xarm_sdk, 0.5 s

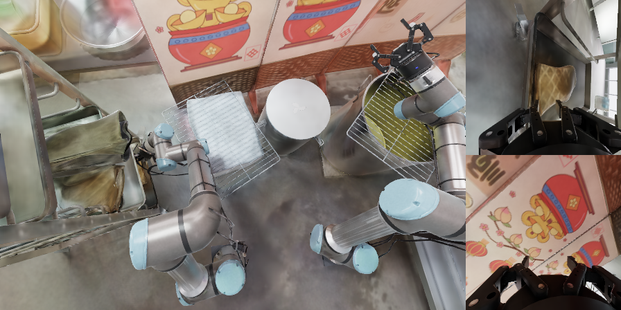R 760 -286 768, 84 54 8, -28 55 -79, 88. L 533 684 234, -22 63 -74, -24 70 67, 42. Camera 293 288 1302, 21 -8 -97, -11 -99 6
right.set_servo_cartesian([760.1, -286.0, 768.3, -84.1, 37.7, -53.9])
right.set_gripper_position(850)
left.set_servo_cartesian([532.5, 683.7, 234.5, 137.7, -0.1, -160.7])
left.set_gripper_position(411)

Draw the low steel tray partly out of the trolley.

right.set_servo_cartesian([732.8, -264.0, 761.7, -102.7, 54.5, -66.5])
right.set_gripper_position(846)
left.set_servo_cartesian([526.7, 697.3, 213.8, 143.3, -0.2, -160.7])
